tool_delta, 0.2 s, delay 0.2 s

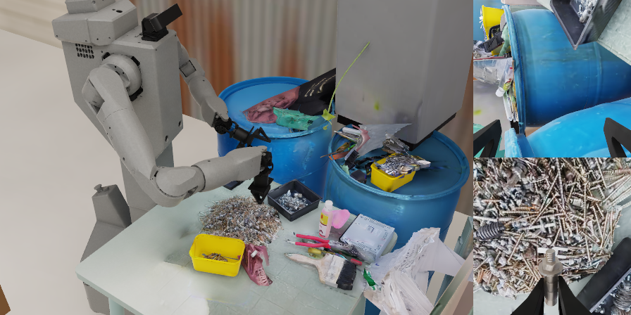R 94 1226 1485, -1 100 0, 45 1 89, 12. L 122 1154 1763, 87 37 -33, -35 93 14, 89. Camera 1317, 0 56 83, 100 0 0

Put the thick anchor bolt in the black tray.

R464560496499500506495
